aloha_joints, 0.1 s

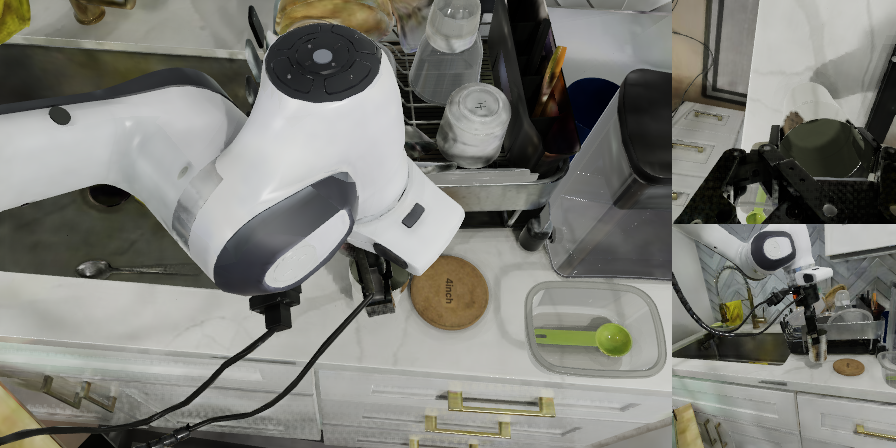R joints -13 -4 0 -127 -6 132 35, 538 -139 358, 11 -12 -99, 71 71 0, 68. Camera 313 -261 963, 35 29 -89, 64 -77 1
[-0.218, -0.076, -0.006, -2.217, -0.113, 2.307, 0.619, 0.78]

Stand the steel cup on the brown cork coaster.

[-0.238, 0.051, -0.028, -2.048, -0.093, 2.261, 0.562, 0.32]
